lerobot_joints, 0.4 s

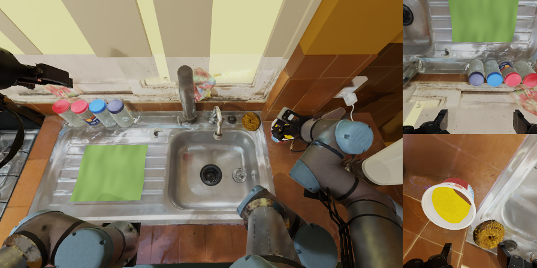R joints 48 -116 151 -149 -64 -62, 407 -328 158, 57 8 -82, -39 90 -18, 64. L joints 73 -126 112 -103 -82 -15, 379 359 434, 48 0 -87, 0 100 0, 87. Camera 69 -1 770, 44 -1 -90, -2 -100 0
{"right_j1.pos": 48.3, "right_j2.pos": -116.3, "right_j3.pos": 151.4, "right_j4.pos": -148.9, "right_j5.pos": -64.2, "right_j6.pos": -61.9, "right_grip.pos": 73, "left_j1.pos": 73.0, "left_j2.pos": -125.5, "left_j3.pos": 111.6, "left_j4.pos": -103.4, "left_j5.pos": -82.0, "left_j6.pos": -14.5, "left_grip.pos": 100}

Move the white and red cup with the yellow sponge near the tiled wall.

{"right_j1.pos": 48.6, "right_j2.pos": -118.7, "right_j3.pos": 149.9, "right_j4.pos": -144.8, "right_j5.pos": -64.6, "right_j6.pos": -61.6, "right_grip.pos": 100, "left_j1.pos": 73.0, "left_j2.pos": -125.5, "left_j3.pos": 111.6, "left_j4.pos": -103.4, "left_j5.pos": -82.0, "left_j6.pos": -14.5, "left_grip.pos": 100}
